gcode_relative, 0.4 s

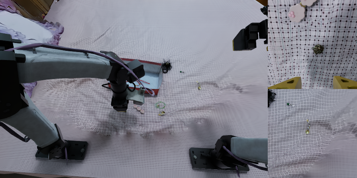R 275 -356 314, 50 -1 -86, 0 -100 1, 94. L 193 77 60, 0 1 -100, -100 -4 0, 32. Camera -69 -5 548, 59 6 -81, 6 -100 -3

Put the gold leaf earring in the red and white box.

T1 G91 G1 X0.0 Y0.0 Z0.0 A0.0 B0.0 C0.0 S94.4
T2 G91 G1 X-0.2 Y0.5 Z0.0 A0.0 B0.0 C0.0 S32.3
